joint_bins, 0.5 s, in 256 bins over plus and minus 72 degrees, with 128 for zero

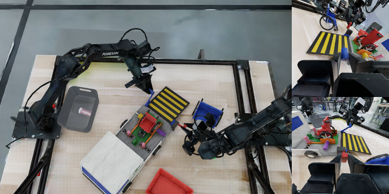R joints 30 85 26 4 52 48, -11 -150 90, 52 69 -50, 79 -61 0, 15. L joints 40 140 105 -54 63 59, 159 1 79, -70 -55 -45, -71 55 43, 18. Camera -309 -5 1013, 42 2 -91, 3 -100 -1

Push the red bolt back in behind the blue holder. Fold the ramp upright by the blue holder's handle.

128 128 128 128 128 128 0 127 115 111 142 125 126 54
